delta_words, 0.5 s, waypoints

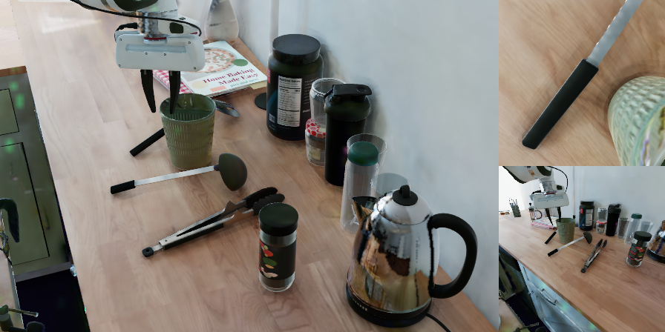R -195 758 1292, 2 96 -28, 95 -11 -30, 40. Camera 893, 0 58 81, 100 0 0

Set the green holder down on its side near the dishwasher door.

R right 4 down 11 near 1 cw 1 close 1
